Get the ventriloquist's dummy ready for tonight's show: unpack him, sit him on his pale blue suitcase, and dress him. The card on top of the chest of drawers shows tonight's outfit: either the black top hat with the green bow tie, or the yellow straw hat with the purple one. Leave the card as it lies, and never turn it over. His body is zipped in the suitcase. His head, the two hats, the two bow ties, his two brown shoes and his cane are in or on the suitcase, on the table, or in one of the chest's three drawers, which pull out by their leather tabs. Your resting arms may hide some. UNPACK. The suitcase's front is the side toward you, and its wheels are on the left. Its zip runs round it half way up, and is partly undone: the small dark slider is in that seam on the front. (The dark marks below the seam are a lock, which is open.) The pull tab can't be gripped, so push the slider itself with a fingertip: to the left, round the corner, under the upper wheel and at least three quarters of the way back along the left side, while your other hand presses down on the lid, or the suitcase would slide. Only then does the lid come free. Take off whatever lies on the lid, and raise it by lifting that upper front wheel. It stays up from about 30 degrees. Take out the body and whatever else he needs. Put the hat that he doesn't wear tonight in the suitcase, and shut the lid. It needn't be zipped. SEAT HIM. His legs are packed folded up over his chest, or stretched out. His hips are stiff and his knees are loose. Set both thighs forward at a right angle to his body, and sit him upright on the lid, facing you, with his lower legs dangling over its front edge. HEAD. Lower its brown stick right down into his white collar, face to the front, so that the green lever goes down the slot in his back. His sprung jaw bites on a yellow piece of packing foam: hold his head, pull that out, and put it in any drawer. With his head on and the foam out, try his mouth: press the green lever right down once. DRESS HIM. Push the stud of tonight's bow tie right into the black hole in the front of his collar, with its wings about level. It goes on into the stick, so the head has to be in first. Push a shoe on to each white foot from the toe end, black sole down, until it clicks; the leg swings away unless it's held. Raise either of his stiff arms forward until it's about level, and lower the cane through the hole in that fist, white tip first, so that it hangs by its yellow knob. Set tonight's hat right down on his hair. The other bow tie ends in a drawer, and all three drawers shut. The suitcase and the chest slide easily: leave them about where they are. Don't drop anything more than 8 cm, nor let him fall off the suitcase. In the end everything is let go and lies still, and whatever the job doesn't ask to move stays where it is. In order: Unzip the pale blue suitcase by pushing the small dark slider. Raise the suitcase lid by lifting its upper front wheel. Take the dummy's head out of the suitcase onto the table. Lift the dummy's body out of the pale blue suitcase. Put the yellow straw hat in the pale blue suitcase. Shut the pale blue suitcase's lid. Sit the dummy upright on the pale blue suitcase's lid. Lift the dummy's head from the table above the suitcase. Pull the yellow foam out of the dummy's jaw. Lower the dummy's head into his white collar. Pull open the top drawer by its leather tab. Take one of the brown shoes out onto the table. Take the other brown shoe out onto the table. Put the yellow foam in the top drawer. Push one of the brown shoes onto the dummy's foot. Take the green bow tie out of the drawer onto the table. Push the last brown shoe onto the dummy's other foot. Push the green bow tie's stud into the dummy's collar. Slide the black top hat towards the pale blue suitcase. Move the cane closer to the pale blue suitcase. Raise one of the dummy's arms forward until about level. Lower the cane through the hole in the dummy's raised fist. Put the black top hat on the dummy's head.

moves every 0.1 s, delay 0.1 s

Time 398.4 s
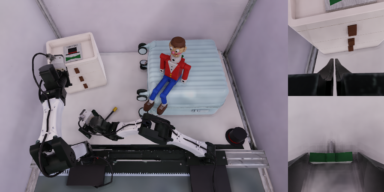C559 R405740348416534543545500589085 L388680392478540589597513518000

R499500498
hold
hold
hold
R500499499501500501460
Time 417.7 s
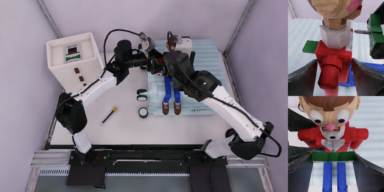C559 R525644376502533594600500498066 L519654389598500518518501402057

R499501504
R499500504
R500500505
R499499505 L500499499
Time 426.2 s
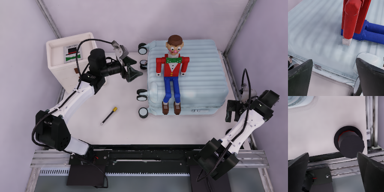C559 R605708334511587549598498481084 L483667389589516544545497411047

R527544477520500500500 L442587481477481523489
R524538479522500496500 L442588475476483524493
R523530483522500493500 L442587470476484524500
R516515496517496493500 L443586464476485524500
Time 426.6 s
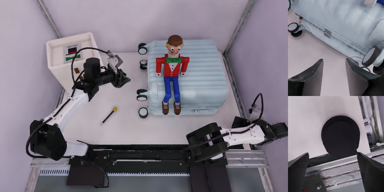C559 R611721323516580558595503469084 L470681388576533555560496420036

R509504506512493494500 L443586458475486524500
R503496512509491495500 L444584454475488524500
R499496511507493498500 L445583451474489524500
R496498509506495501500 L447583448474491524500
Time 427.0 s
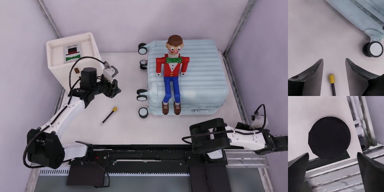C559 R615724321521574564595499470084 L455698381560553560572498430036

R495499508505496502500 L449583444473492524500
R495500506504497502500 L455586446473493522500
R495501504503498503500 L459588449473495521500
R496501502 L471570458478497516500
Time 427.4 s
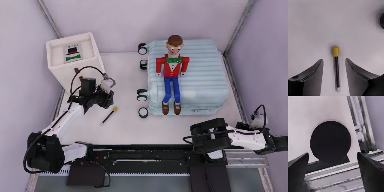C559 R615724323520571568596499473084 L442716372543571556578502437036

R496501500 L480549467482499511500
R497501499 L488529475488500507500
R497500499 L491522479490500505500
L492522478489501504500
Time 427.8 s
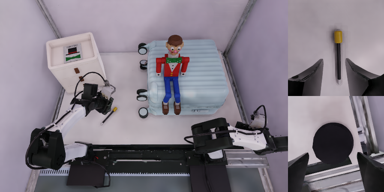C559 R614724323517570569597501475084 L438725368535579551580504439036

L493521478489501504500
L494520478489501503500
L495517481491500502500
R502499499 L497511486493500501500
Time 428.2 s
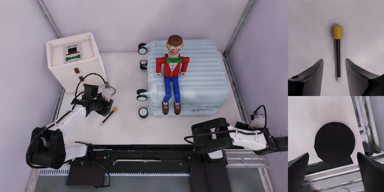C559 R614724323516570569597502475084 L436729365533582546579502439036

R502499499 L499505492496500501500
L500501497
R502499499
L501498502
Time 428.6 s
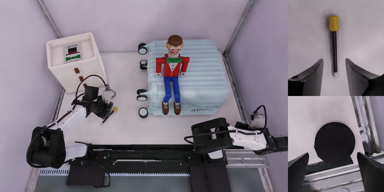C559 R614724323516570569597502475084 L435731362532585542579501439036

L501497503
L501497503
L501497503
L501498503
L501497503
L501498503
L501498503
L501498503
L501497503
L501497503
L501497503
L500497503
L500497503
R501505502 L501501503
R502510505 L503504503
R502509505 L504512505
R500510504 L506518506
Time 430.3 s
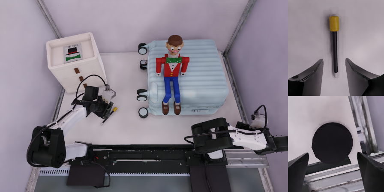C559 R616724323519570569597500474084 L435732363532584543579501439036

R498514505 L507523506
R496518507 L508525503
R495518507 L506522499
R496517507 L505520497
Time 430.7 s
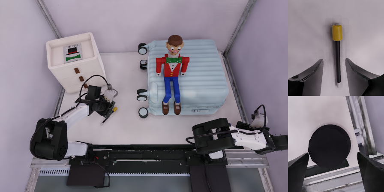C559 R616725324519570569597500474084 L437735367532584544579502438036

R498515506 L504518497
R498515506 L504519496
R497514506 L504520493
R497514506 L503516492
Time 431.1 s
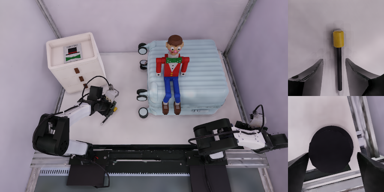C559 R617728326518570569597500474084 L438738369532584545579503438036

R497515506 L502513491
R497516506 L501511490
R497515506 L501511489497499499500
R496512505 L500511488497499499500
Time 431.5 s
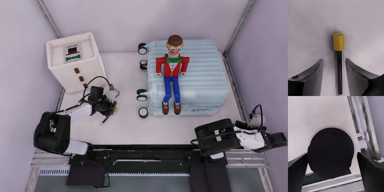C559 R617730327518570569597501474084 L439739370532583546579503438036

R496510503 L500511487497499499500
R495509502 L500510488497499499500
R495508502 L501505494
R494509502 L502500499
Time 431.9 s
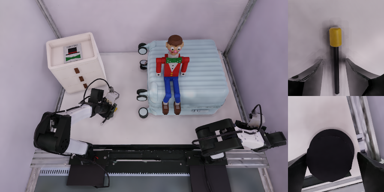C559 R617731328519570569596500473084 L438742366532584543580501439036

R494509501 L502498501
R495507501 L502499500
R497504501
hold
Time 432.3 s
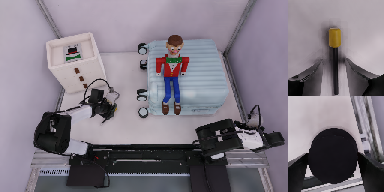C559 R616733328518571569597501474084 L439742366532584544580501440036

hold
R499500500500500500460 L500499500500501500464
R500500500500500500460 L500499500500501500464
R500500499500500500460 L500499500500501500478
